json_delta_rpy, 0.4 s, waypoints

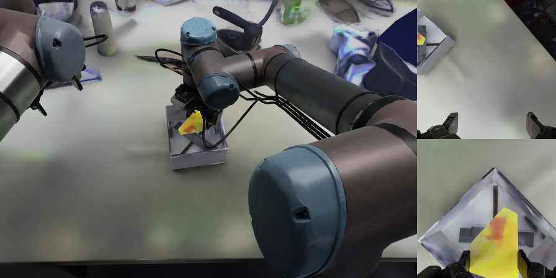R 544 16 107, 0 0 -100, 59 81 0, 64. L 449 315 306, 0 1 -100, -77 64 0, 87. Camera -1 6 856, 54 -2 -84, -1 -100 2

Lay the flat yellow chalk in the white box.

{"right": {"position": {"x": -1.1, "y": 1.8, "z": -33.4}, "grip": 0.72}, "left": {"position": {"x": -0.1, "y": 0.0, "z": 0.0}, "rotation": {"roll": 0.1, "pitch": 0.0, "yaw": 0.0}}}
